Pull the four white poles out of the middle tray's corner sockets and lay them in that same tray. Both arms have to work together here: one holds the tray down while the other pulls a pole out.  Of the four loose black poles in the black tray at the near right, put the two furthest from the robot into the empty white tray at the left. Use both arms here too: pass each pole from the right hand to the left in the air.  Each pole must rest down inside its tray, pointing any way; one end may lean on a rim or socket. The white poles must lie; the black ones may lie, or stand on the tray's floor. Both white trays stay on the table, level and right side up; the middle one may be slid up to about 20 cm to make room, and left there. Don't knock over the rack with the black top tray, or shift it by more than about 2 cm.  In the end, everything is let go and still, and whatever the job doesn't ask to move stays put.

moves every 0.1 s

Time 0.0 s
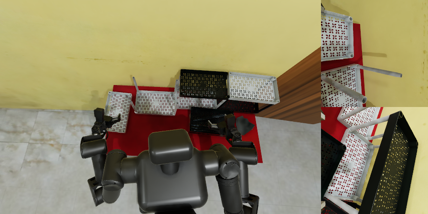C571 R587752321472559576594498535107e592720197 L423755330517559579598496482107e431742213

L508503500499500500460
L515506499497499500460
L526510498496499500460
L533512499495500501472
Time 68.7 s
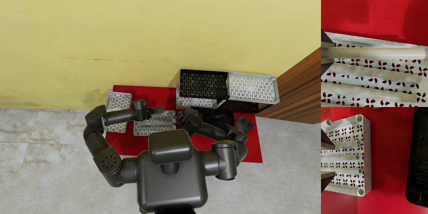C571 R527789321464593499500499400034e607736276 L478808338508599514514512402017e416712297

R506494496 L502506502495504504490
R506495496 L501507502496504504490
R508494496 L501509500494505505490
R509494496 L502508500494505504490
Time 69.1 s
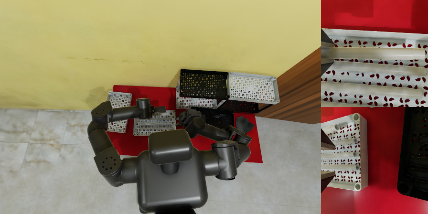C571 R531787319464593499500499400034e610734274 L479812338503600505507505400017e422710302

R508494497 L501507501495505504490
R504496499 L499505502498503503490
R503496499 L500504502
R504495498 L500506501499501501490
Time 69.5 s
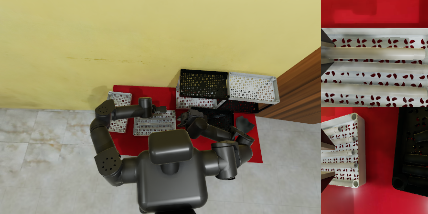C571 R533786318464593499500499400034e613733273 L479813338500600501503501400017e425709304

R505495497 L501507500
R505495498 L501506499
R504496498501500501500 L501505499499501500490
R503496500 L501504500
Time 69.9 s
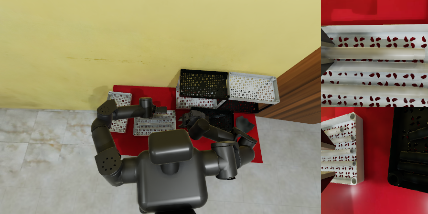C571 R535785317464593499500499400034e615732271 L479815338499600500502500400017e427710304

R502497499 L501504500
R502496500 L501504500
R503496499 L501505499
R503496500 L501505500
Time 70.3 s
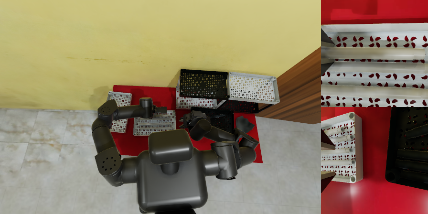C571 R537784316464593499500499400034e616731270 L480817338499600500502500400017e428710304

R503497500 L501505500
R503496500 L501504500
R502497500 L501503499
R501497500 L501503500
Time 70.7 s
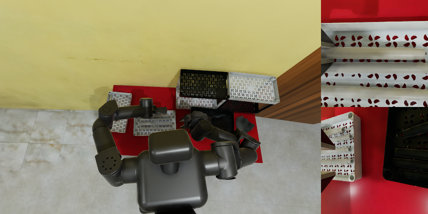C571 R538784315464593499500499400034e618730268 L480818338499600500502500400017e428711304

R502497500 L501504500
R503496500 L501505500
R503496500 L501505499
R501497501 L501503500
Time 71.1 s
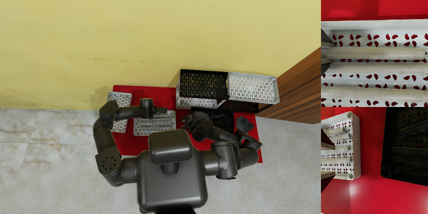C571 R540783314464593499500499400034e619729267 L480819338499600500502500400017e429712304

R500498502
R499498502
R499498502
R499498502
R499498502
R499498502
R499499501
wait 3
L500500500500500501514
L500500500500500501512
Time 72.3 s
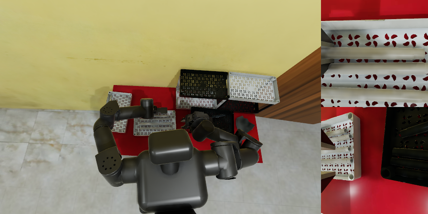C571 R540783314463593499500499400034e619729267 L480820338499600500501500400018e429712304

L499500500500500500509
hold
hold
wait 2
L500498500
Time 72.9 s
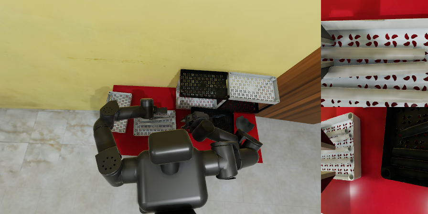C571 R540783314463593500500499400034e619729267 L480820338499600500501500400027e429712304

L500496500
L501484500500500500519
L501474499499500500519
L511465497500500495512
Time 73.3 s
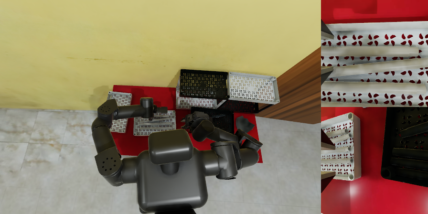C571 R540783314463593500500499400034e619729267 L481813337500600499501499400044e426709304

L518460493500500491500
L528460487500500485500
L535461484501501481500
L538462479500501480500
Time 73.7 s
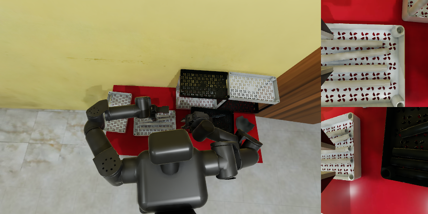C571 R540783314463593500500499400034e619729267 L493797331522598499500499400045e417706301

L539463478500501480500e479509481
L538464480500500480500e483512480
L536466480500500481500
L526474486500500486500
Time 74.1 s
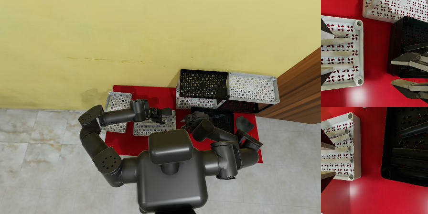C571 R540783314463593500500499400034e619729267 L508783323547588500500500400045e411709294

L517483490500501491500
L508492495500500496500
L503497498
hold
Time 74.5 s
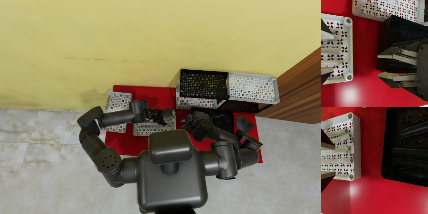C571 R540783314463593500500499400034e619729267 L511780321552585499499500400045e410710293

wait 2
R501500502e500500498
R504503505e501499497
R510508510501500500500e503498495
R516512515502499499500e505497493
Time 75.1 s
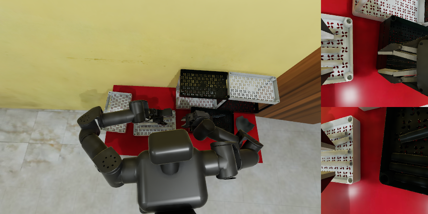C571 R541784318462593501501501400034e620728266 L511780321552586499499500400045e410710293

R524516519503499497500e506496492
R529518521503499496500e507495491
R535519521503499496500e508494490
R541520522503498496500e509492489
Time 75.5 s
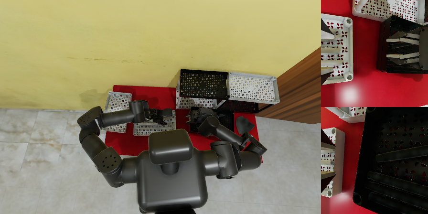C571 R550790325465594504504506400034e622727262 L511780321552586499499500400045e410710293

R546521520503498496500e510491488
R550520518503498497500e510490488
R554519514502498497500e510490488
R557517512502498496500e509490489
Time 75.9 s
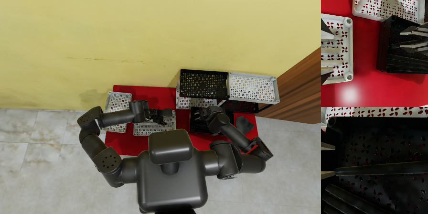C571 R568797333468594507510511401034e626723257 L511780321552586499499500400045e410710293

R556514509502498496500e508490490
R555510505501498497500e508489490
R554507502501497498500e508489491
R551505500501498498500e508489492
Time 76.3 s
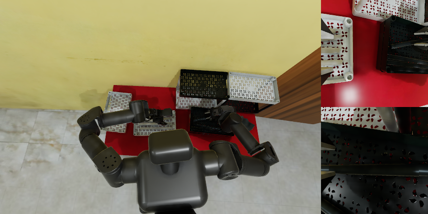C571 R592801335471595508516514402034e629719253 L511780321552586499499500400045e410710293

R546503498501499498500e507490493
R539501497501498498500e506491494
R532500496e505493496
R524500497500499499500e503494497
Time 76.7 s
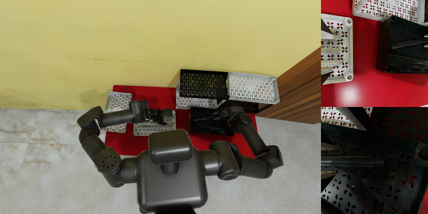C571 R604802334472595509519515403034e631716251 L511780321552586499499500400045e410710293

R515500498e502497498
R507500500e501498499
R503500500
hold
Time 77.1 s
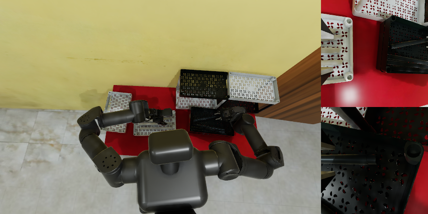C571 R608802334472596509519515403034e631715251 L511780321552586499499500400045e410710293

hold
hold
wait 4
R500502502
R499504504
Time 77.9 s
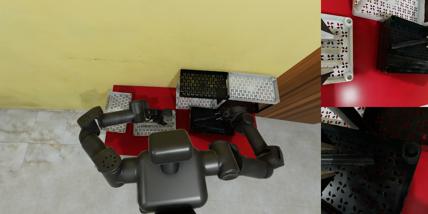C571 R608802335472596509519514403034e631716251 L511780321552586499499500400045e410710293

R498506505
R498509504
R498511502
R499511501
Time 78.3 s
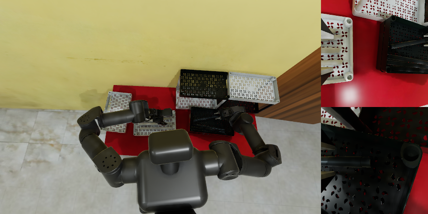C571 R608805336472596509519514403034e630717253 L511780321552586499499500400045e410710293

R499508501
R499506501
R498503500501500500466
R498501500501500500466
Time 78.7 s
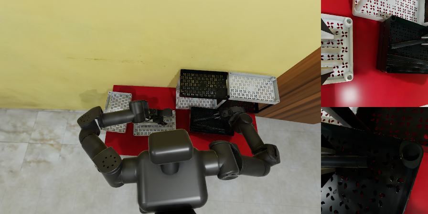C571 R608808336472596509519515403019e629718254 L511780321552586499499500400045e410710293

R499501499500500500479
R500500500500500500484
R500500500500500500484
R499500500500500500484
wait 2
R500495500
R500489500
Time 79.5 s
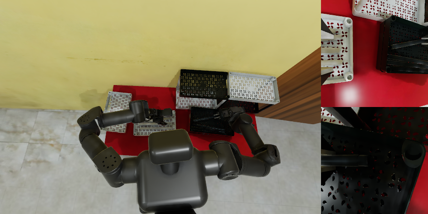C571 R608806336472596509519515403017e630718253 L511780321552586499499500400045e410710293

R500485501
R501485501
R501485500e500499494
R501485500e500500493
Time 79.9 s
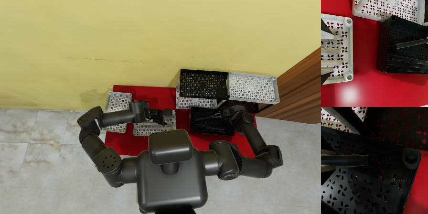C571 R608800336472596509520515403017e631716251 L511780321552586499499500400045e410710293

R499489501
R500489500
R500486500
R501486501
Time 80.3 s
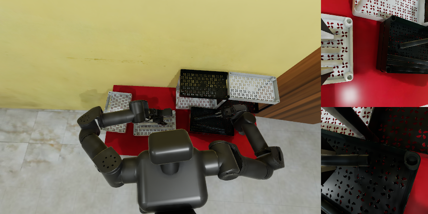C571 R608796336472596509519515403017e631715250 L511780321552586499499500400045e410710293

R500491501
R500496500e498503497
Re497504497
hold
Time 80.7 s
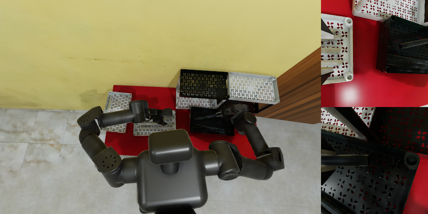C571 R608794336472596509519515403017e631716249 L511780321552586499499500400045e410710293

hold
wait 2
R498500501e499501500
R492502501499501500490e499502502
R483504501e497504504
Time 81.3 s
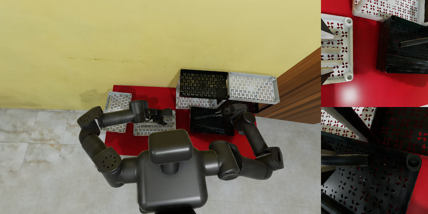C571 R606794336473596509518514403017e631716250 L511780321552586499499500400045e410710293

R473505501498502500490e496507506
R466504501497503499490e495508509
R459503500497502499490e494509511
R454501499497502500490e493510513
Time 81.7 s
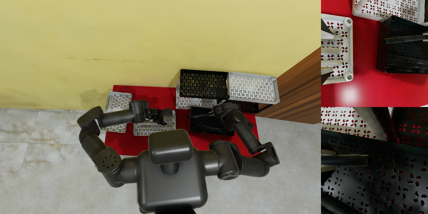C571 R592796337475597506514510401017e629720254 L511780321552586499499500400045e410710293

R451499496497503500490e492510514
R449496494497503500490e492510515
R448493490497503500490e491509516
R450491487498503500490e491508517
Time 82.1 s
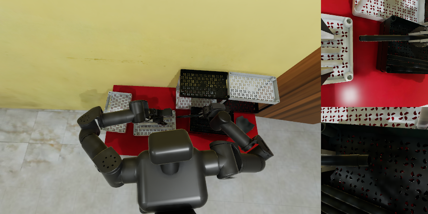C571 R573794334476597504507506400017e625723260 L511780321552586499499500400045e410710293

R453489484498503501490e492507516
R458488482497502501490e492506516
R463487481497502501490e492505516
R468487481498503501490e493504514
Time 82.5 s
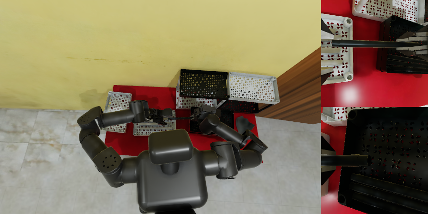C571 R558789327475597502502502400017e622726266 L511780321552586499499500400045e410710293

R474488481498502501490e494503512
R479490483498501501490e495502510
R486493487498501500490e496502508
R491496492e497501505
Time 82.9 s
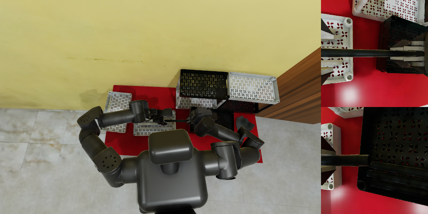C571 R550785321475597500499500400017e620727270 L511780321552586499499500400045e410710293

R496499497e499500502
hold
hold
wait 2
L503505500
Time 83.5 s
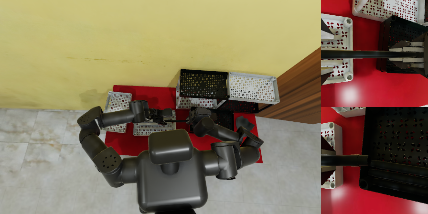C571 R550785321475597500500499400017e620727270 L511780321552586499499500400045e410710293

L506510499
L508512498500501499500
L507512498
L505511499
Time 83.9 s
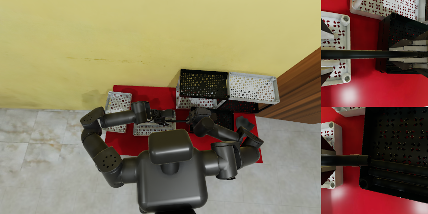C571 R550785321475597499500499400017e620727270 L514785321552585499499500400045e412712293

L505508499
L505506499
L504505499500501500500
L502504500
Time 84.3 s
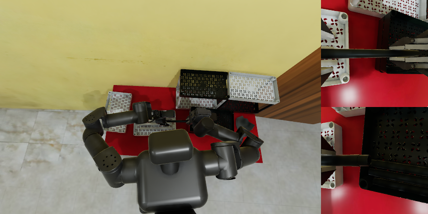C571 R550785321475597499500499400017e620727270 L515787321552585499498500400045e414714294

L502504500
L503505500
L504505499
L502503499500501500460
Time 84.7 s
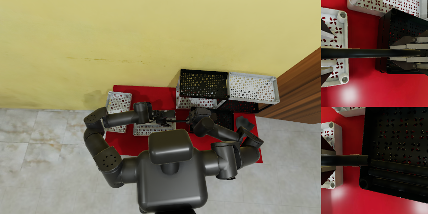C571 R550785321475597499500499400017e620727270 L516789321552585498498499400039e415714294

L501501500500501500460
L500501500500500500467
L501500500500500500483
L500500500500500500483
L501500500500500500484
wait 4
R500500500500500501518
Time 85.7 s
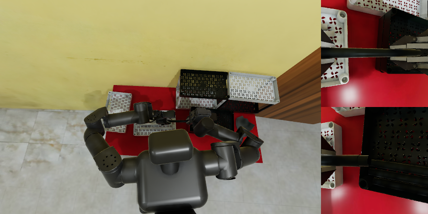C571 R550785321475597499500499400018e620727270 L516789321552585498498499400017e415714294

R500500500500500501518
R500500500500500500515
R500500500500500500505
hold
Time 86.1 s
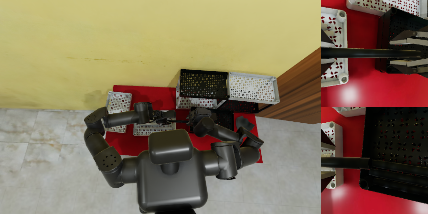C571 R550785321474597499500499400034e620727270 L517789321552585498497499400017e415714294

hold
hold
R501499500
R501499499
R503495500
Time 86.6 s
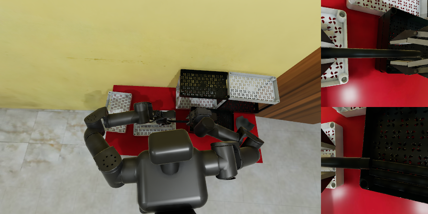C571 R550785321474597499500499400034e620727270 L517789321552585498497499400017e415714294

R505491500e508489507
R507488500e510486508
R508487502
R505491501
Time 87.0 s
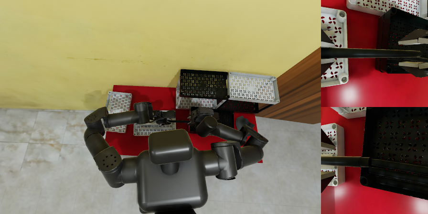C571 R552781320474597499500499400034e624722272 L517789321552585498497499400017e415714294

R504493501
R503496500
R502498501e502495504
Re501496504
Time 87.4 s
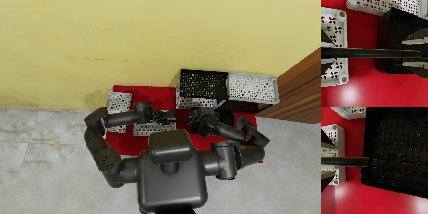C571 R552779320474597499500499400034e625721272 L517789321552585498497499400017e415714294

hold
hold
hold
L493501500500499500490
L486501499500498501490
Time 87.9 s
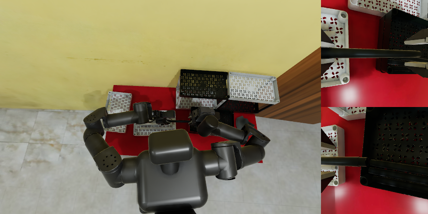C571 R553779320474597499500499400034e625721272 L515789321552585499498499400017e413714293

L474503498499494502490
L467504496498491503490
L473504497499492502490
L475502497499491502490
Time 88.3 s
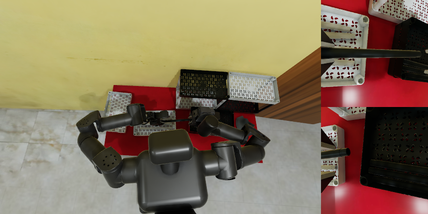C571 R553779320474597499500499400034e625721272 L504790320549587503508498400017e407713288

L469503496498487503490
L469503498499488503490e484503477
L469503497499488503490e484503475
L467504496499486502490
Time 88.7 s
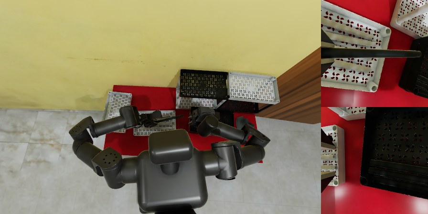C571 R553779320474597499500499400034e625721272 L490792319544589511529498404017e400713278

L469504496498488502490
L469504496499488502490
L467503498500487502490
L469504497499488502490
